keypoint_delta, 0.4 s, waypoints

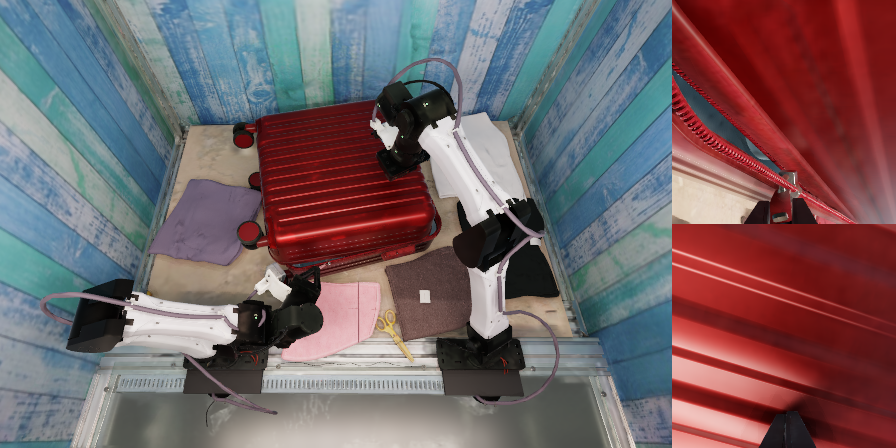R 124 704 539, -8 98 20, 88 -3 48, 0. L -68 811 332, 33 35 88, 33 -91 24, 9. Camera 947, -2 87 50, 100 2 0

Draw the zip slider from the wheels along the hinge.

R498507503495499495495500495 L502505506489494506498480510
